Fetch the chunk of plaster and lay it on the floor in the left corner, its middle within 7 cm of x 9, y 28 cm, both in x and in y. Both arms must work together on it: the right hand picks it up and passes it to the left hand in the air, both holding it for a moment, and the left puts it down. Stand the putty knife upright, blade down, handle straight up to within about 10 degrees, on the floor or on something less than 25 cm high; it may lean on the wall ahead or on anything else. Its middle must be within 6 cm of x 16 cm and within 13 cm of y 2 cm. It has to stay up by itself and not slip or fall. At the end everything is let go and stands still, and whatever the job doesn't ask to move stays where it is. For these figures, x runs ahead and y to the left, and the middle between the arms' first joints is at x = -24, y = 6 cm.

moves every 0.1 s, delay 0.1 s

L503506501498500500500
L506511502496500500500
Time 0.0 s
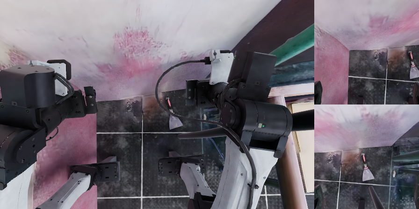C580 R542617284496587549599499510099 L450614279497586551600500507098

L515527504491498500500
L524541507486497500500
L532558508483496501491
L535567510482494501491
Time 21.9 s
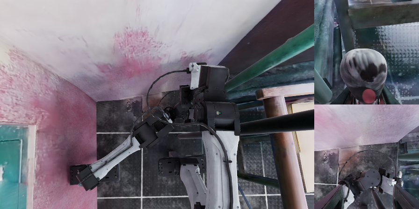C580 R537644287498588547600498509054 L576731271595531493492501400026

L534513493498496497490
L537523489496496498490
L531532489494495500490
L523537493493495502490
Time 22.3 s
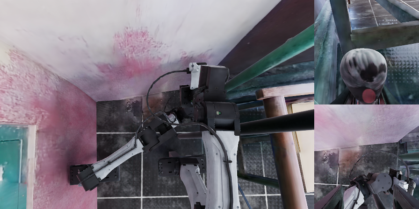C580 R537644287498588547600498509054 L589729271597522494493506400026

L509542498493495504490
L500545501494495506490
L494541500494496507490
L493536499494497506490
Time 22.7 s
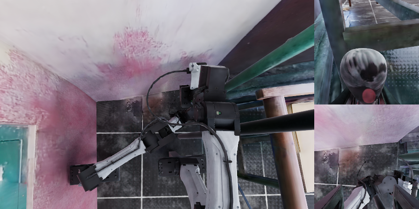C580 R537644287498588547600498509054 L595735269598520496495505400026

L491526500495498505490
L490519501496498504490
L482516501496499505490
L475516499496500505490
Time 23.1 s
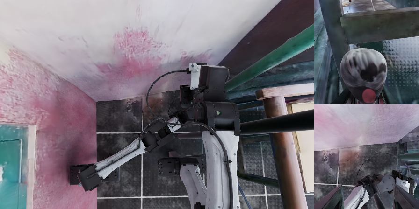C580 R537644287498588547600498509054 L593740269597522496495503400026

L467510502497501504490
L465505506498501504490
L459504508499502504490
L456503510499502504490
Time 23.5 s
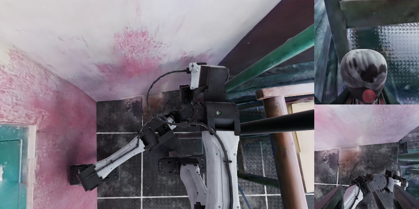C580 R537644287498588547600498509054 L584742268597524494494501400026

L452503511499502504490
L450502513500502504490
L449502513500502503490
L449501513500502503490
